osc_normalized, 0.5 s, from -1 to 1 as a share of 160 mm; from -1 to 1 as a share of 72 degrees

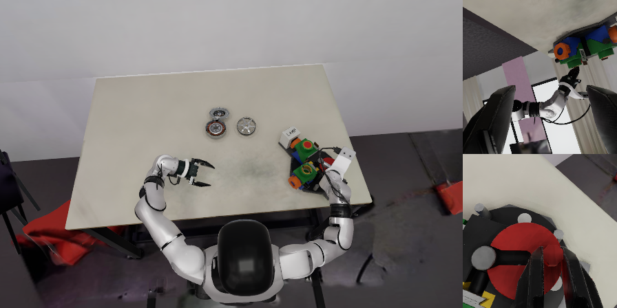R 355 -396 113, 62 -49 -61, -62 -79 1, 16. L 322 89 156, -6 -84 -54, 92 -26 30, 59. Camera -100 35 1049, 49 -3 -87, -5 -100 0

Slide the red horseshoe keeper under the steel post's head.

[0.041, 0.051, 0.001, 0.015, -0.011, 0.002, 1.00, 0.000, 0.000, 0.000, 0.000, 0.000, 0.000, -0.45]
